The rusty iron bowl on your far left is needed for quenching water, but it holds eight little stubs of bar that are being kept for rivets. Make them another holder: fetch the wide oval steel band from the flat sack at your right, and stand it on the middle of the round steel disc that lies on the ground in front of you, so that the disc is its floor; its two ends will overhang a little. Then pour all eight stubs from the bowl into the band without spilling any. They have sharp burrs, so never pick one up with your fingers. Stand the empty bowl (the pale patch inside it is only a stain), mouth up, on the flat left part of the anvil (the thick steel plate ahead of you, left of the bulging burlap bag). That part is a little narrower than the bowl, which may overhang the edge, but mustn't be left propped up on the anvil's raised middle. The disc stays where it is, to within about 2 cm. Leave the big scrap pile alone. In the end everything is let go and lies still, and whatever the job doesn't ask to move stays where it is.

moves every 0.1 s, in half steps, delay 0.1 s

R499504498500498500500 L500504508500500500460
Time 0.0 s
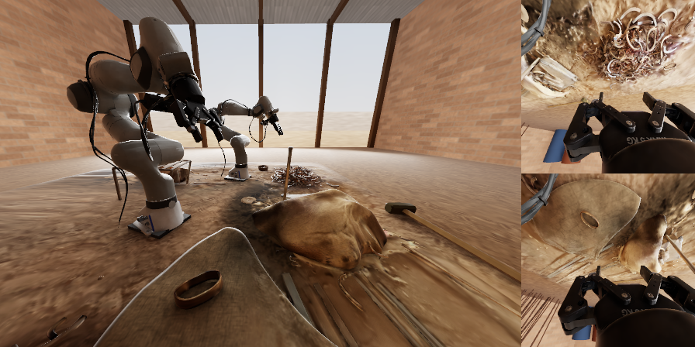C516 R465512355544588480537502593087e332470425 L544512563546587483534500594087e398470603

R500510494501496502500 L503508518500500500460
R499516490501494504500 L506518538498500501460
R500520485499492504500 L507524550498500501460
R502524483499490504500 L508528560499500502460
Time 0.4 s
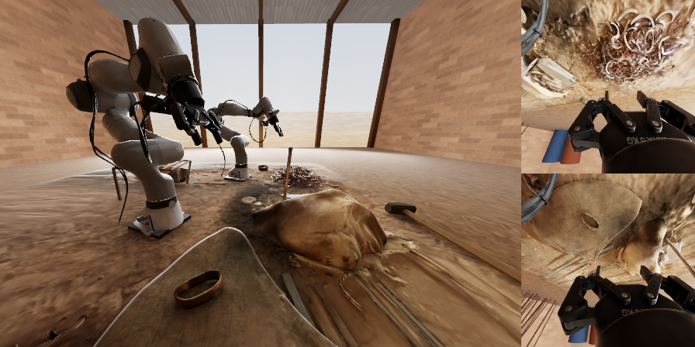C516 R465514354543588482534503594087e332469424 L545514569546587482534501594061e398470603

R500528479499490504500 L509528562499500502467
R499534475500488506500 L511528563499500502477
R499536473500486508500 L513528561496500501486
R499540473500484508500 L508530560498500501495
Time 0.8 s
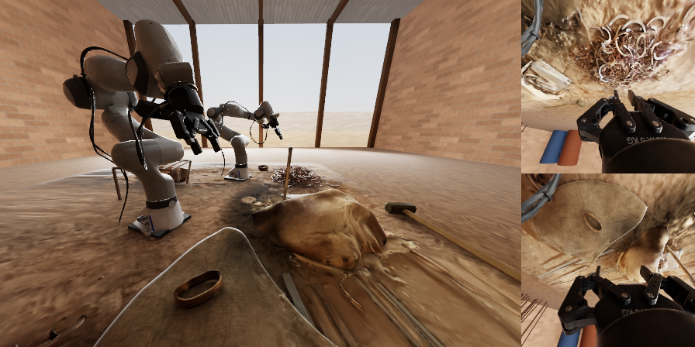C516 R464520350540590485526505596087e335465420 L547519581544588481534504594026e398470603

R501538473500484508500 L506532561499500502500
R501538473498484507500 L500534560
R501538473498484507500 L499534558499500502500
R499540473500486508500 L493536558
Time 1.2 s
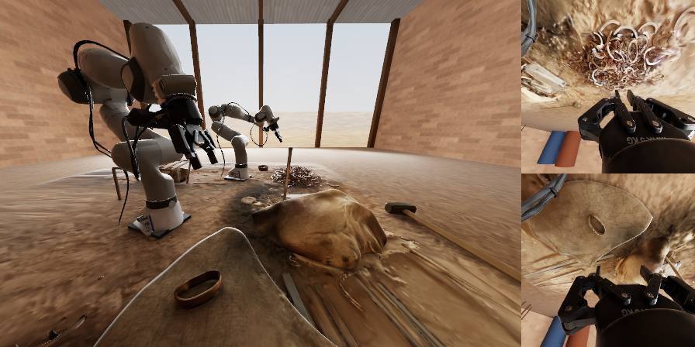C516 R464528345536592489515506599087e338461415 L547525592543588480533505594024e399468602

R499540473500486508500 L493538558498500501500
R500536471500484508500 L493538558498500501500
R500538471500484508500 L493538558499502502500
R500538471500486508500 L493538556499500502500
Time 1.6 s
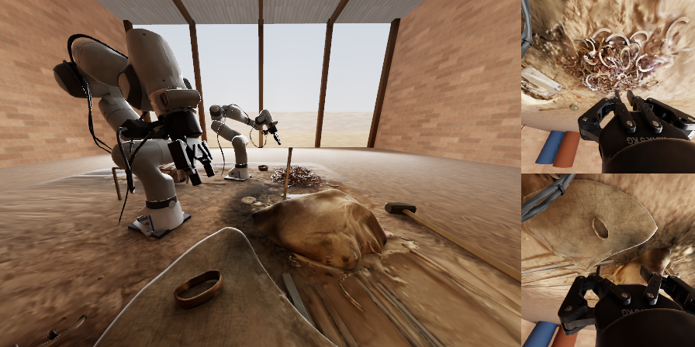C516 R463537339531595493502507600087e345455409 L545534606542588478533507594024e400468602

R500540471498486507500 L493536558
R499540473498484507500 L489538557498500501500
R498540471500484508500 L486540556
R500538471500486508500 L481540553499500502500
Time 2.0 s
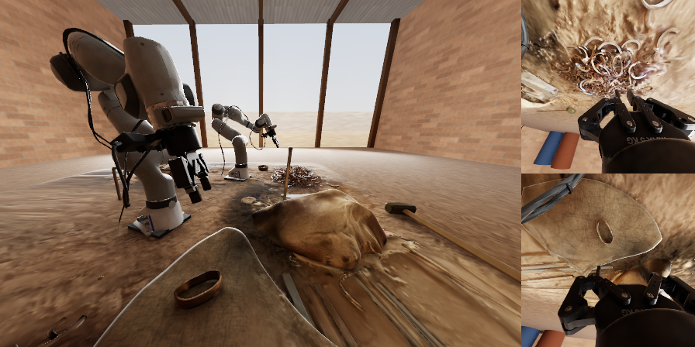C516 R463546334526596495490508599087e352451403 L543541617541588477533509594024e402466602

R502538470498486509500 L479540551
R501538473498484509500 L477540552499500502500e506500513
R498538471500484508500 L479540551e507502517
R498538469500486508500 L478540550497502503500
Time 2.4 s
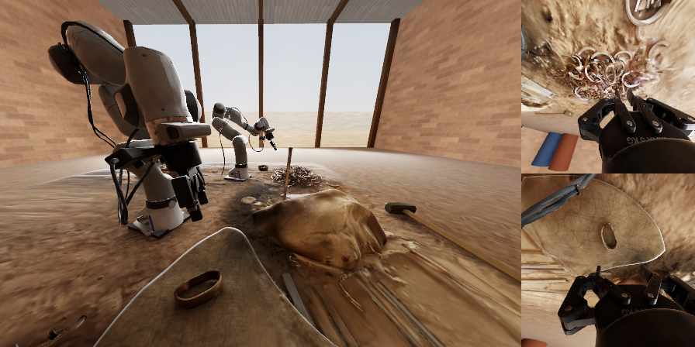C516 R462554329520598497479507597087e361447397 L538550628540589476532511594024e403465603

R500540471500486506500 L480540549
R501540475500484506500 L479542551
R501540473500484508500 L478542550498500501500
R501540475500486508500 L473542547
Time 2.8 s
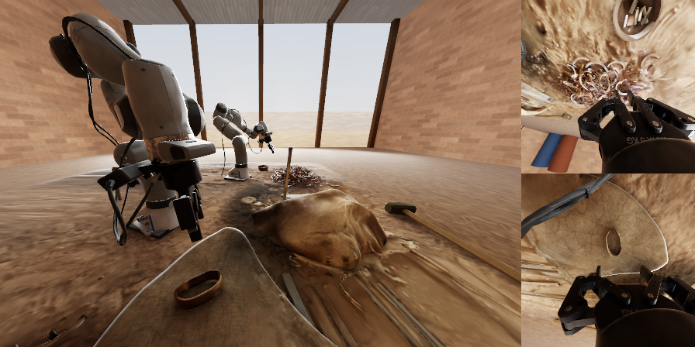C516 R462562323514599499467506594087e370445391 L533558638538589475532513594024e405465606

R501540475500486508500 L473540545499500502500
R500542477500486506500 L470542543
R500542479500486506500 L468544542499500502500
R502544483500486506500 L466544543
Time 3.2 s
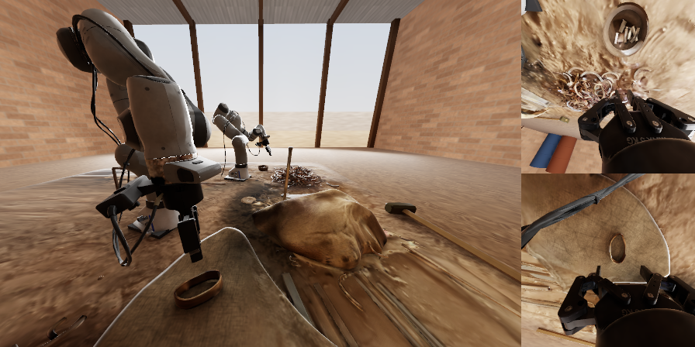C516 R461571319508600500457504590087e382444387 L527566647537589474532514594024e407464609

R502546483500486508500 L466542541499500502500
R500538485500490506500 L469540540
R501530487499492504500 L474536534
R500518494499494502500 L480528526498500501500
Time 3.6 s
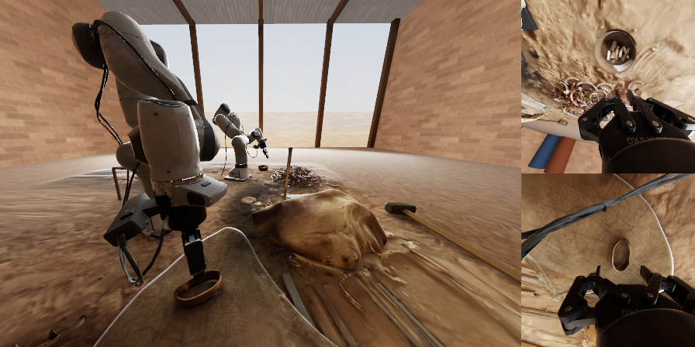C516 R461580316503600500449501586087e395444385 L520575655536589473531516594024e408465611

R500514494501496502500 L483522521
R501512496501496502500 L486518518
R500510494 L488516516
R501508496 L489514513
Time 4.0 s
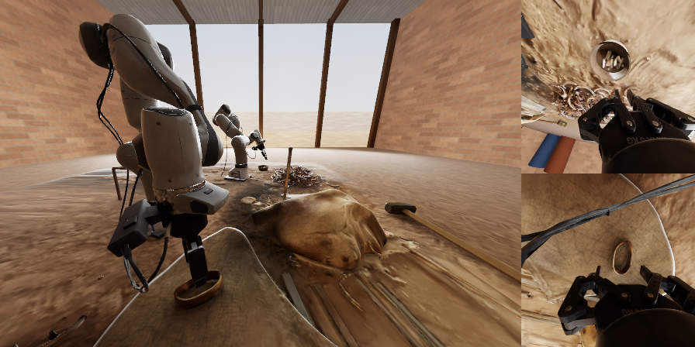C516 R461582315501600501446500584087e399445385 L516579659536589472531517594024e409466614

R501506496498498501500 L491512513
R499506496 L496510507
R499506496501498502500 L496510507501500502500
R499508498 L494510510
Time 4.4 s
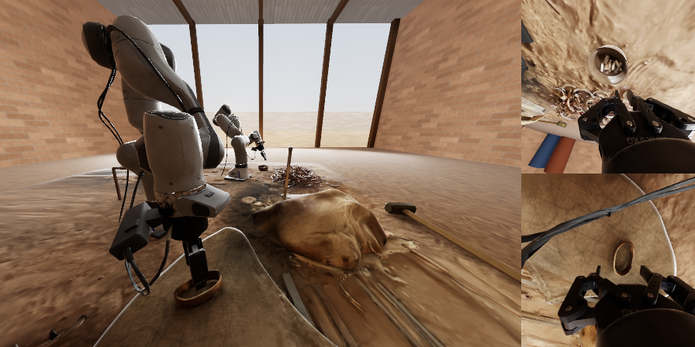C516 R461584315501600500445500583087e401445385 L514581661536589472531517594024e409466615

R501508496501498502500 L493510512
R501506498 L496508507
L497504503
hold
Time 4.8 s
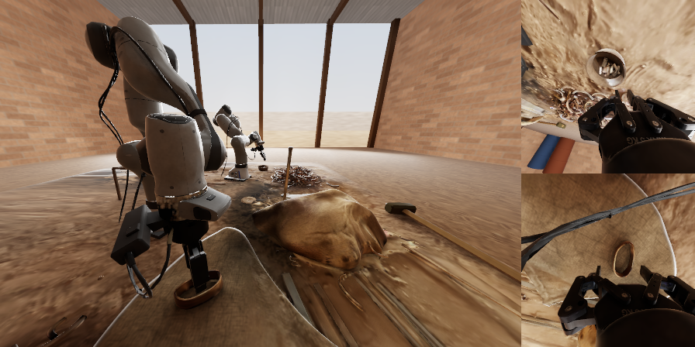C516 R461585315500600500444500583087e403445385 L513582663536589472531517594024e409466616

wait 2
R499508502 L497504503500492500500
R497514505 L493508504500484500500
R496522507500502500500 L482516503502472499500
R496522509499504498500 L478520502504464499500
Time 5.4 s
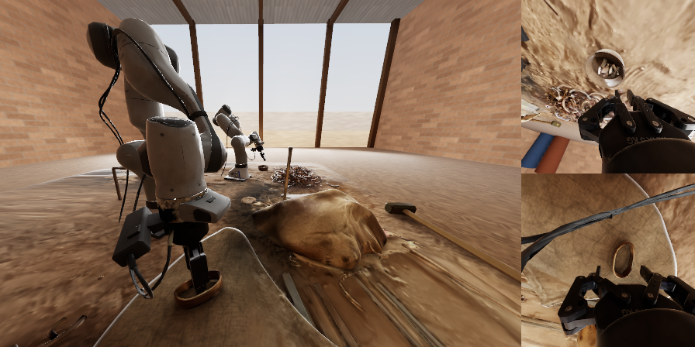C516 R461587315500600500444499583087e405446385 L512583664538589475523517596024e409465614

R497526511499504498500 L476522503504462499500
R495532514498504501500 L480520503504462499500
R495536512 L479520506504462499500
R496536509500504500500 L478522504504462499500
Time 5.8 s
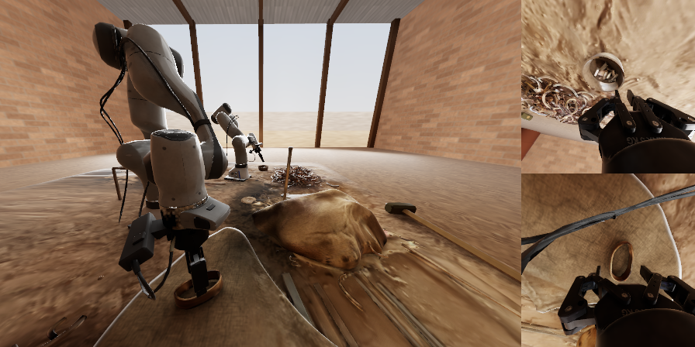C516 R460593318500600500447500585087e409447385 L508587665544589489495515599024e410462609

R498532507 L480526501502466499500
R499532502 L484528502502470499500
R501524502 L494532500502482499500
R500514500 L501530498
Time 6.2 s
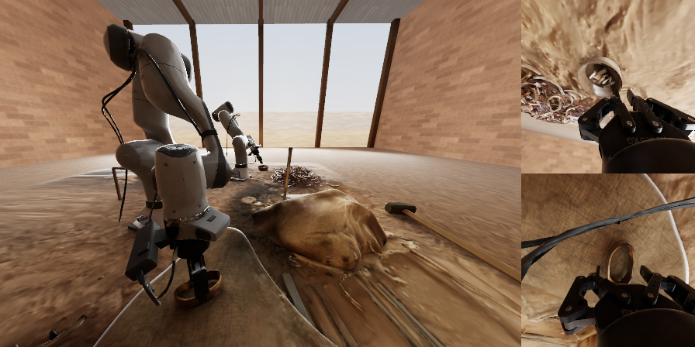C516 R459599319500600500448500585087e415449384 L504592666546589500474514595024e414459607

R502506499 L504526499
R502506499 L499520502
R500506500 L498518501
R499506498 L500516500
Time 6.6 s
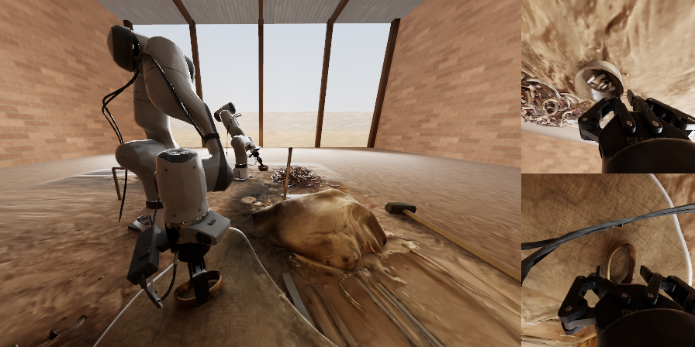C516 R459601319500600500448500585087e418450384 L504597665546589501471513595024e417459613

R500506500 L502516499
R502508499 L500516500
R502508499 L500514500
R501506498 L498508501
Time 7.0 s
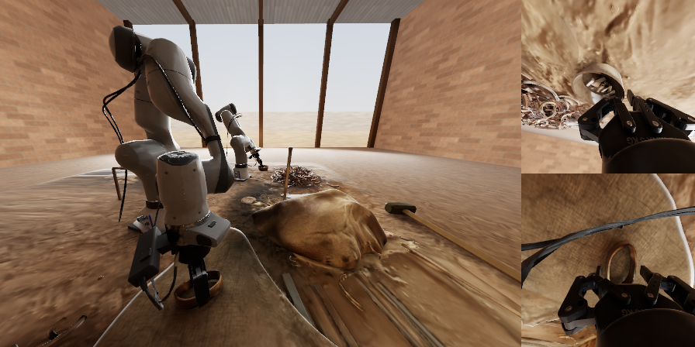C516 R459603319500600500448500585087e419451383 L504600665546589501471513595024e419460616

hold
hold
hold
hold
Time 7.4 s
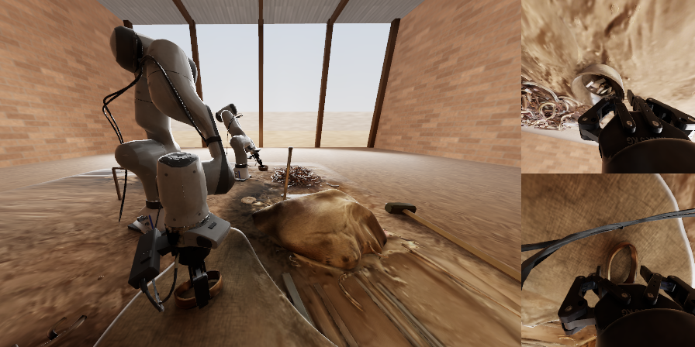C516 R459603319500600500448500585087e420451383 L504601665546589501471513595024e419460617

R500500500500502500460 L500502500500500500476
R500500500500502500460 L500500500500500500476
R500500500500500500460 L502500499500500500479
R500500500500500500460 L499500504500498500488
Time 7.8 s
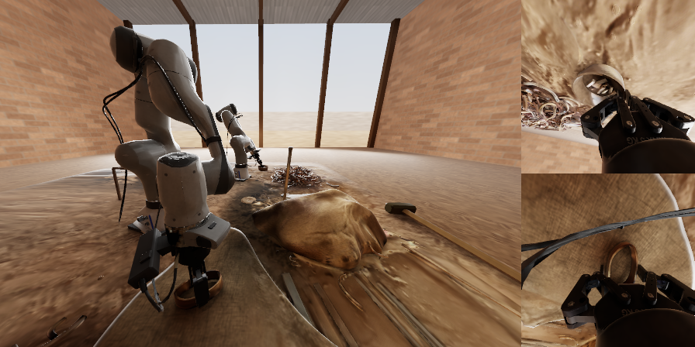C516 R459603319500600500449500586070e420451383 L504601664546589501472514595010e419460617

R500500500500500500460 L499500504500498500490
R500500500500500500460 L499500504500498500490
R500498500500500500460 L499500504500500500490
R500498500500500500460 L499500504
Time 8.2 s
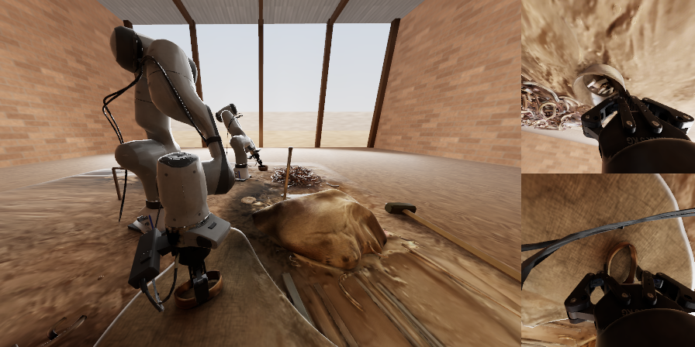C516 R459603319500600500448500586062e420451383 L504601664546589501471514595009e419460617

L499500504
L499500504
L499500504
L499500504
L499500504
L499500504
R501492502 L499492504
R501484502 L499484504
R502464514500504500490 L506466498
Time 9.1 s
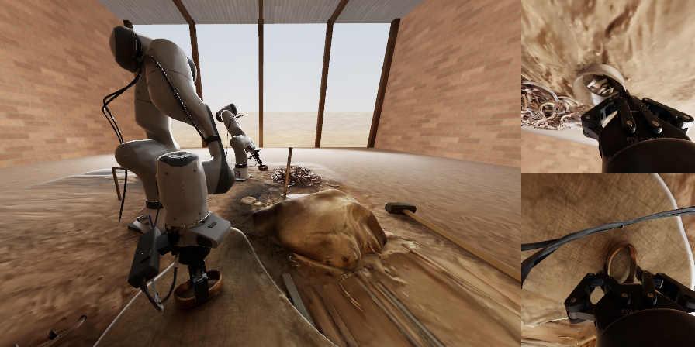C516 R459603319500600500448500586062e419451383 L504601665546589501471514595009e419460617

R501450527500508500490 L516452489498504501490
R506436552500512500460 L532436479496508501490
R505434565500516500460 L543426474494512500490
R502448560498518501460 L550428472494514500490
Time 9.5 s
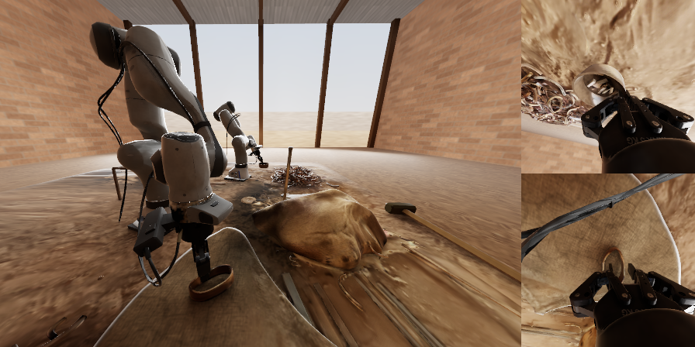C516 R461591326501600500455500589036e403445386 L508591663545589498475515596009e416458608

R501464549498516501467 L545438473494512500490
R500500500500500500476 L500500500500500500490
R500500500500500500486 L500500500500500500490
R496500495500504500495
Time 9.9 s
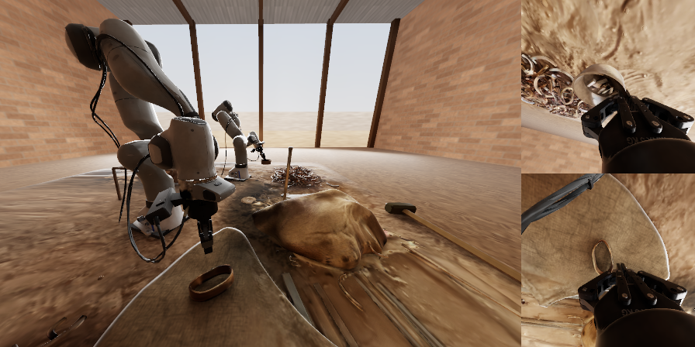C516 R461585332501600500461501592003e388444386 L512584660544589494480517597009e413458604

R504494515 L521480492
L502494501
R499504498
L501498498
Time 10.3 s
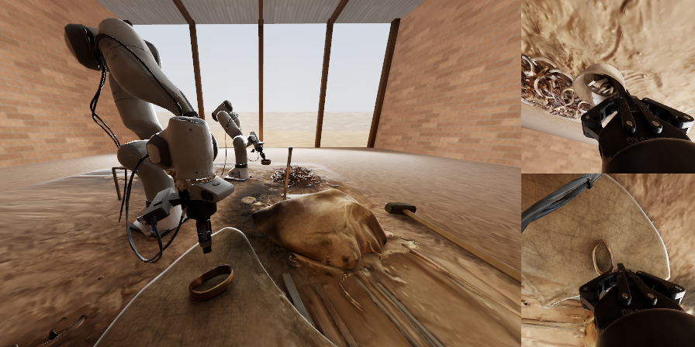C516 R461584333501600500462501593000e388444386 L513583660544589493481517597009e413458604

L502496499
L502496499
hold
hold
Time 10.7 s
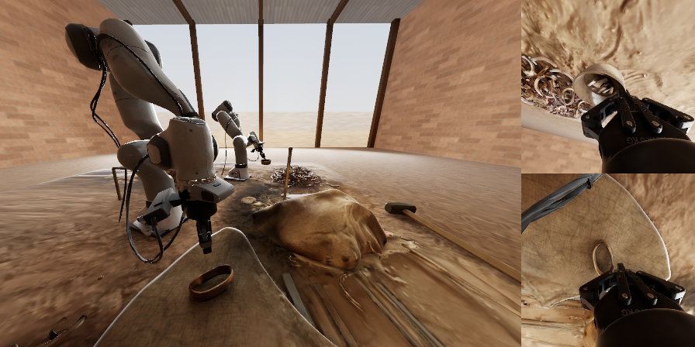C516 R461585333501600500462501593000e389444386 L513583660544589493481517597009e413458604

hold
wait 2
R501504496500498500540
R504510491500496500540
R506516486500494500540
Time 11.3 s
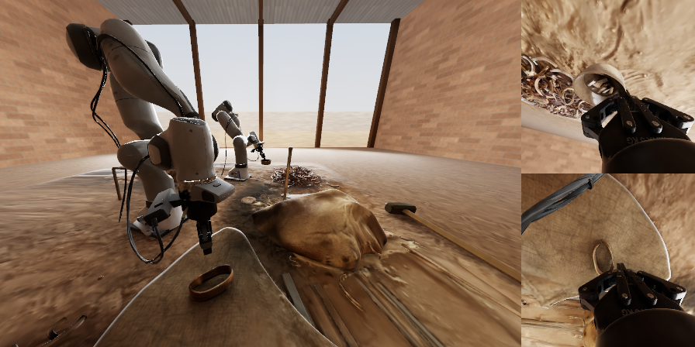C516 R461585333501600500462501592003e389444386 L513583659544589493481517597009e413458604

R510518485500492500540
R511522480501490502540
R513524478501490502540
R513528478500490500540
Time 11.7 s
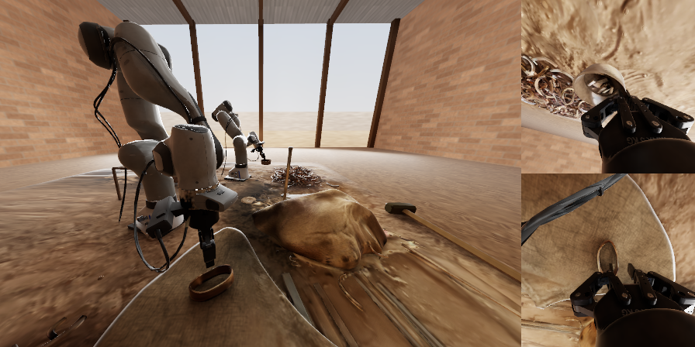C516 R463589329500600500455500589043e399445386 L513583659544589493481517597009e413458604

R513528480502490499540
R510528483502492499532
R512526482500494500523
R506516492500496500514
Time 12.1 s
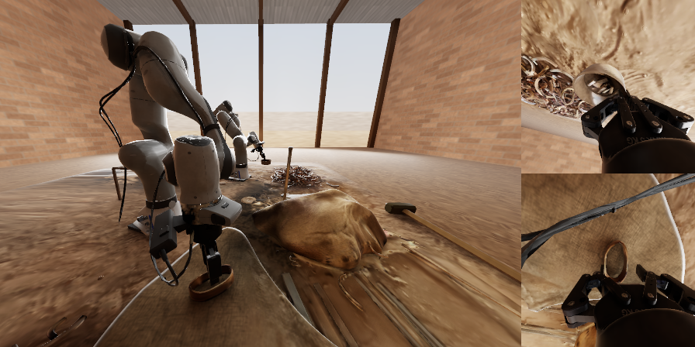C516 R466595325500600500449500586077e412447387 L513583659544589493481517597009e413458604

R501514496500498500505
R501514498
R499520498
R502518499
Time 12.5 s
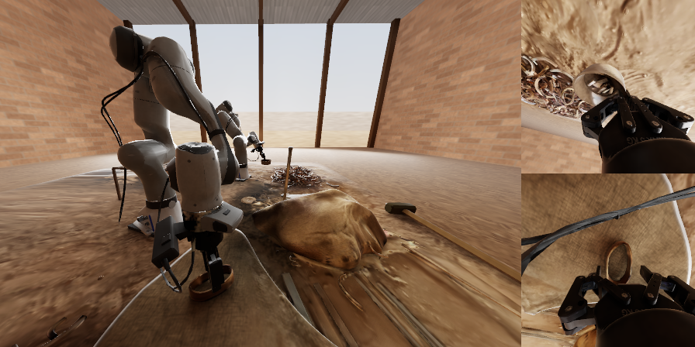C516 R466599324500600500448500585087e417449387 L513583659544589493481517597009e413458604

R502512499
R499510498
R499512498
R502514499
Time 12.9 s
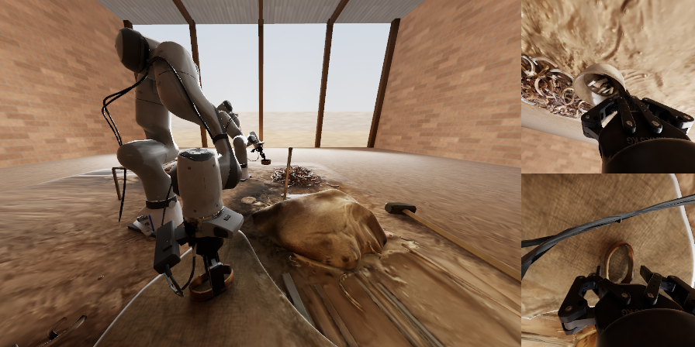C516 R466602324500600500448500585087e421451386 L513583659544589493481517597009e413458604

R501508498
hold
hold
hold
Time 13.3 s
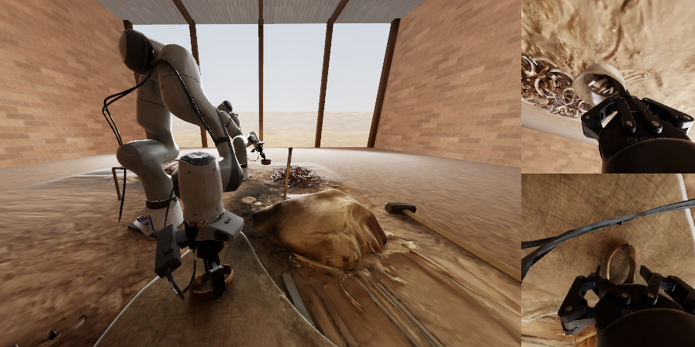C516 R466603324500600500448500586087e423452386 L513583659544589493481517597009e413458604

hold
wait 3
R501500502500500500460
R500500500500500500460
R500500500500500500460
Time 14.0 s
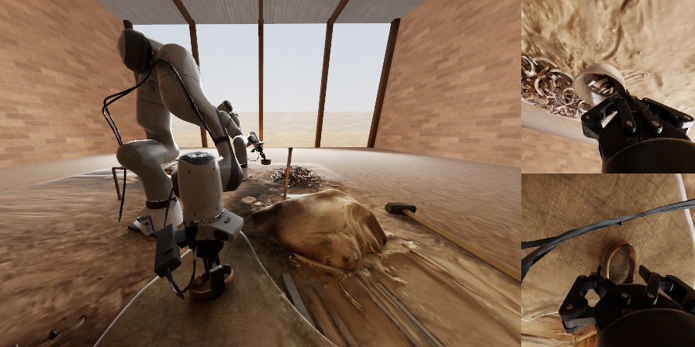C516 R466603324500600500448500585084e422451386 L513583659544589493481517597009e413458604

R500500500500500500460
R500500500500500500460
R501502502500500500460
R501500502500500500460
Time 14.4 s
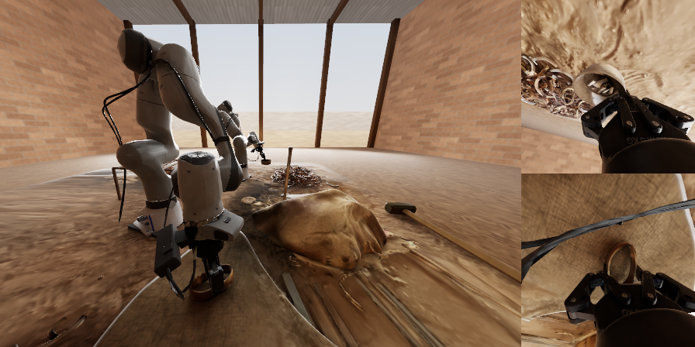C516 R466603324500600500448500585061e422451386 L513583659544589493481517597009e413458604

R501500502500500500460
R500500500
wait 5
R501492502 L503494497
R501482502 L509488493500502500490
R499460513500504500490 L516474489500506500490
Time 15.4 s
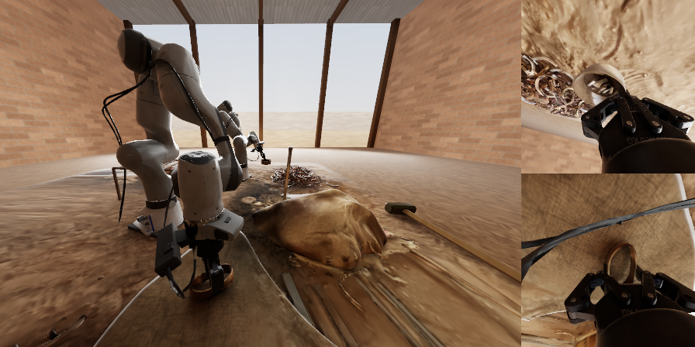C516 R466602324500600500448500585061e420451386 L514582659544589493482517597009e412458603

R498444523500508500490 L520464484500508500490
R498432546500514500490 L526450480501508502490
R497426559500518500490 L529446477501508502490
R498436567500520500490 L533446476501510502490
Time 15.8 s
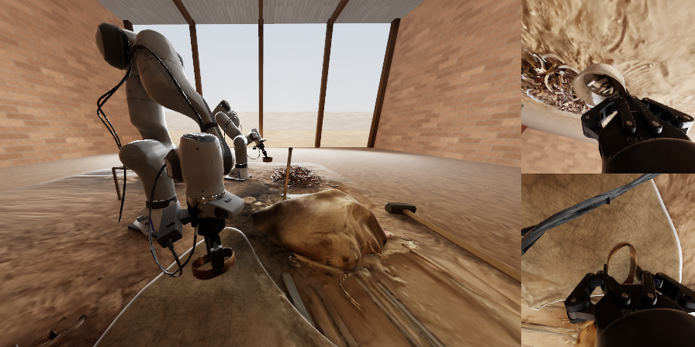C516 R467591331500600500455500589061e405446387 L519574656544589491487516598009e410459600

R498446567500522500490 L533448476498510501490
R500466566498522501490 L537458469498512501490
R503474565498520501490 L542466466498514501490
R499488535500512500490 L529484476498508501490
